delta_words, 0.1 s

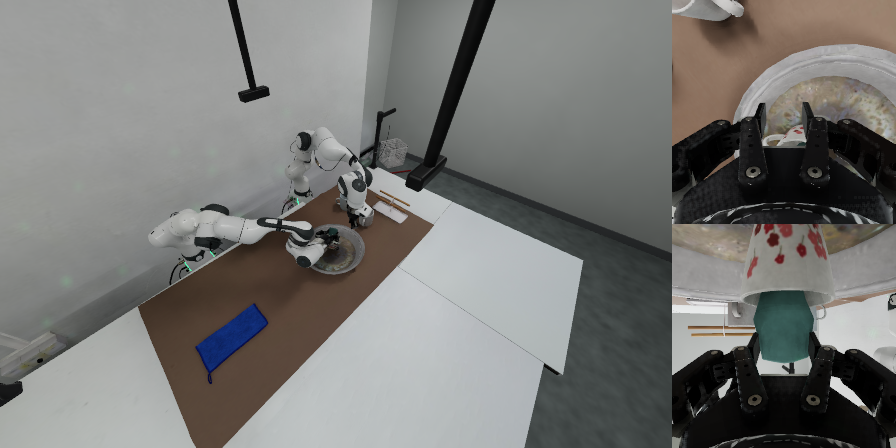R -19 996 880, 39 37 85, -91 -1 42, 54. L 91 967 914, -4 98 19, 20 19 -96, 40. Camera 1127, 0 72 69, 100 0 0

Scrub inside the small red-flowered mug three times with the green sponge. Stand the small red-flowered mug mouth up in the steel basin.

R left 4 up 29 tipleft 1 close 40 L right 0 tipaway 0 open 1
